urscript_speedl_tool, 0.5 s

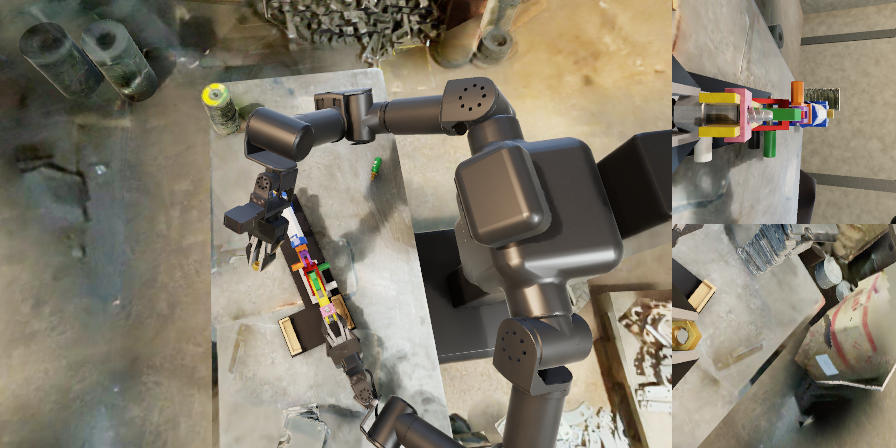R -176 920 211, -26 69 -67, -85 17 50, 22. L -13 1127 99, -40 20 89, 91 1 41, 26. Camera 1220, 0 95 31, 100 0 0

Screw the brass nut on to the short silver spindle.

speedl(in_tool([-0.121, -0.195, 0.135, 0.19, -0.64, -0.13]), a=5) # right
rq_move(255) # right
speedl(in_tool([0.000, 0.000, 0.000, 0.00, 0.00, 0.00]), a=5) # left
rq_move(255) # left
